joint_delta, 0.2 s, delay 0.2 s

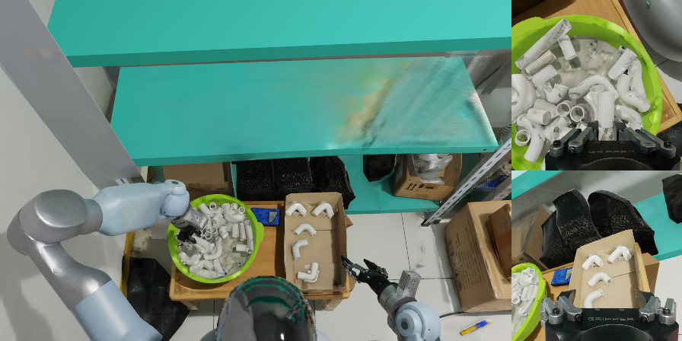R joints -110 56 59 138 75 -41 11, 336 -262 242, 72 31 -62, 1 -90 -43, 81. L joints -61 -53 123 -102 -34 7 40, 422 221 169, -1 -9 -100, -88 48 -3, 20. Camera -42 3 1428, 50 2 -87, 1 -100 -2

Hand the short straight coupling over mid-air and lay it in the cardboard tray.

R708445347497890568907477 L610489327482299683401480
